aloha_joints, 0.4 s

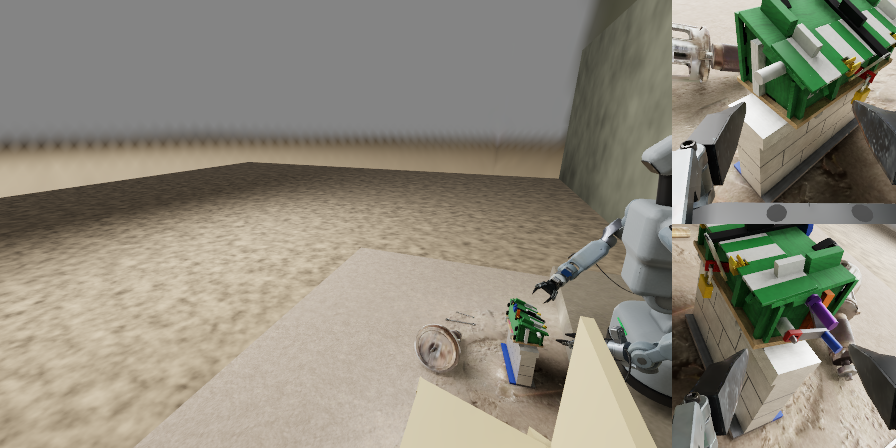R joints -64 31 -18 84 7 37 -9, 367 -170 304, 51 80 -33, 83 -36 43, 68. L joints 106 -37 -16 -99 -35 -28 12, 296 224 318, 75 -56 -34, -57 -82 9, 69. Camera 602 1836 1219, 44 -86 -28, -89 -45 0
[1.854, -0.652, -0.275, -1.720, -0.616, -0.483, 0.216, 0.69, -1.118, 0.538, -0.309, 1.473, 0.128, 0.652, -0.151, 0.67]

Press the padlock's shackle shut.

[1.841, -0.659, -0.280, -1.693, -0.616, -0.501, 0.237, 0.69, -1.108, 0.548, -0.312, 1.452, 0.143, 0.666, -0.169, 0.69]
